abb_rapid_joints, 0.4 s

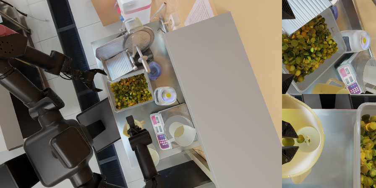R joints 82 -137 -66 -125 -85 65 -1, 282 -138 180, -8 8 -99, 98 -17 -9, 16. L joints -1 135 -53 -149 72 -21 3, 282 250 316, 48 -48 -73, -70 -71 0, 103. Camera 438 12 1362, 2 5 -100, 87 -49 0
T_ROB_R: MoveAbsJ [82.3,-136.9,-65.8,-124.8,-85.4,65.5,-1.2], vmax, fine, tool0;
T_ROB_R: g_MoveTo 16.3;
T_ROB_L: MoveAbsJ [-1.2,134.9,-53.3,-148.7,72.2,-20.6,3.3], vmax, fine, tool0;
T_ROB_L: g_MoveTo 102.8;

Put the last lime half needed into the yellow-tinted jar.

T_ROB_R: MoveAbsJ [94.7,-141.9,-60.1,-115.5,-75.4,57.2,-2.6], vmax, fine, tool0;
T_ROB_R: g_MoveTo 13.3;
T_ROB_L: g_MoveTo 103.0;
